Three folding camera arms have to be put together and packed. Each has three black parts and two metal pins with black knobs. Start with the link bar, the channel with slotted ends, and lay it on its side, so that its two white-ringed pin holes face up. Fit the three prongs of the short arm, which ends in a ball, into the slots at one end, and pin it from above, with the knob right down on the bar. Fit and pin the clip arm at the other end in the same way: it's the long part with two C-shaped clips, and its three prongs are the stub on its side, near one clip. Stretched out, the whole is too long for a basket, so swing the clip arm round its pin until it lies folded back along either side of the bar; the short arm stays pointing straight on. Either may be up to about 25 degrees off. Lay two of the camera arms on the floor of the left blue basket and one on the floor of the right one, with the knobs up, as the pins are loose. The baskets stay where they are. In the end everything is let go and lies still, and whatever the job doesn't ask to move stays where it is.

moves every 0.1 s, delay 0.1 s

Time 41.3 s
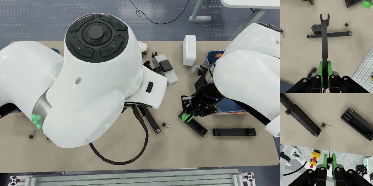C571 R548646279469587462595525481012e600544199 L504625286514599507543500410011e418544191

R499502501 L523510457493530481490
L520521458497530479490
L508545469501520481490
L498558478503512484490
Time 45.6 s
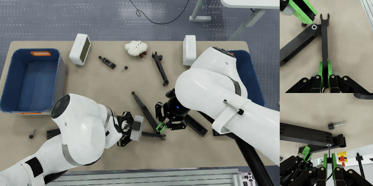C571 R527662272464581454577498437012e592548208 L505674270556582492484502401011e422547198

R500504500
R500505500
R500506500
R500506500
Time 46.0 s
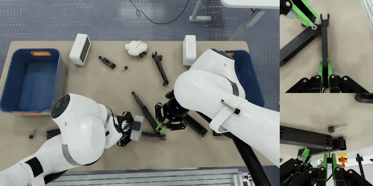C571 R527664272464581454577498437012e592548209 L506674270556582492484502401011e422547198

R500506500
R500504500
R500502501
hold
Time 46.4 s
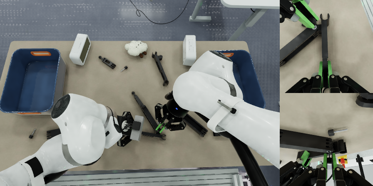C571 R527666272464581454577498437012e591549210 L506674270556582492484502401011e422547198

hold
R500504500
R500507500
R500506500
R500502500
R500500501500500500516
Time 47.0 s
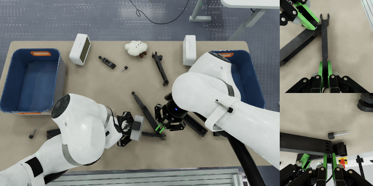C571 R527668272464581454577498437012e591549211 L506674270556582492484502401011e422547198

R500500501500500500516
R501498502500500500516
R502495502500500500508
R506481506
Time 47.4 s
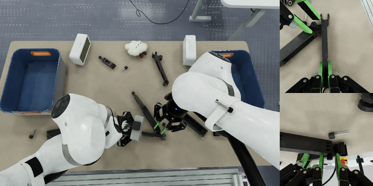C571 R527668272464581454577499437028e591549211 L506674270556582492484502401011e423547198

R510468510
R521471517510484504500 L500500506500507501490
R529484521519469509500 L500500512500515501490
R529502519521464510500 L501500519499521500490
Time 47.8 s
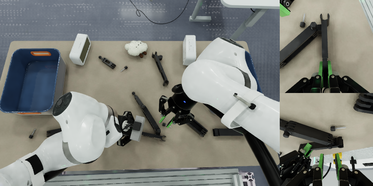C571 R532657278466584457586509450028e594548208 L506674270555583489477502403011e423548200

R527508518521462509500 L502501520499523500490
R526510516520461507508 L505500519499524500490
R525510515520461506508 L507500519500524500490
R527509516518460506506 L507500516499521500490
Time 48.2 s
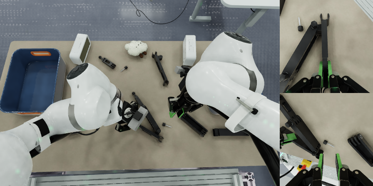C571 R543660286476591468595529511033e595547208 L506675278548583470445501416011e427554211

R527510516517459505500 L507500514499518501490
R526510516516459503500 L505500507500510500514
R526510517516458502500 L502501503500503500512
R527510515514458500500 L499499498500500499512
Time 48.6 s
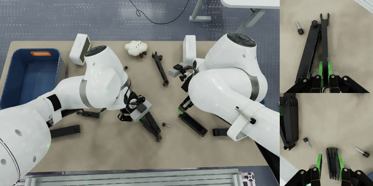C571 R553664293485597479566525571036e596547207 L508675283540583461429500429015e431560219

R527509516513458499500 L501495499
R526509516512457498500 L500480501
R526509516511457498500 L498467502501500500500
R523508514508463497500 L505461500512505508540
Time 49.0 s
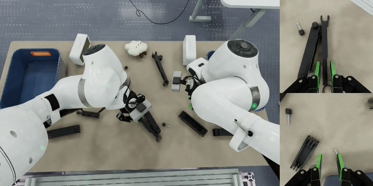C571 R563668301495600492508509599036e597546206 L508671283540583461429501429023e430559217

R520507512506469496500 L513467498522510515540
R510503506503484497500 L524490494527512520540
R503501502501497499500 L519511496526512520538
L511524502520509517529
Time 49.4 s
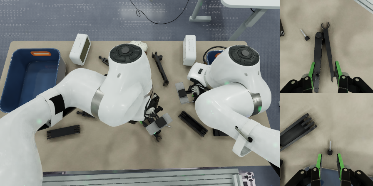C571 R569670304500600498474502597036e598546206 L514661282515598484419503442049e432554207

L511519500515507512519
L504508502507504506510
L501501502
L498498502
